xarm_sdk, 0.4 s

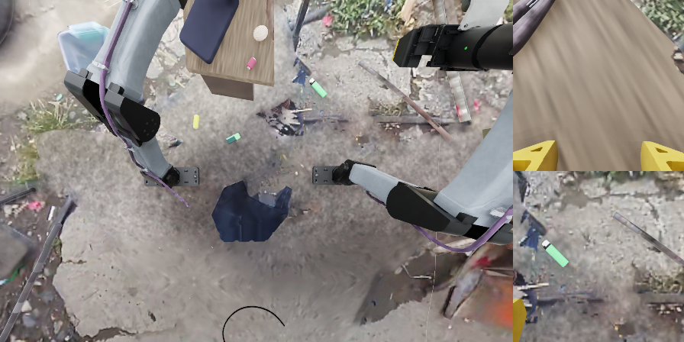R 276 -356 316, 48 -1 -88, -2 -100 0, 93. L 507 40 248, 61 -42 -67, -59 -80 -4, 43. Camera 47 -6 725, -4 0 -100, -1 -100 0
right.set_servo_cartesian([276.3, -356.1, 316.1, 179.8, -28.5, -1.1])
right.set_gripper_position(850)
left.set_servo_cartesian([507.5, 40.1, 248.0, -176.8, -47.8, -38.9])
left.set_gripper_position(393)

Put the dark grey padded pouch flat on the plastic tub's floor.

left.set_servo_cartesian([482.2, 80.1, 246.6, -178.0, -44.4, -26.0])
left.set_gripper_position(385)
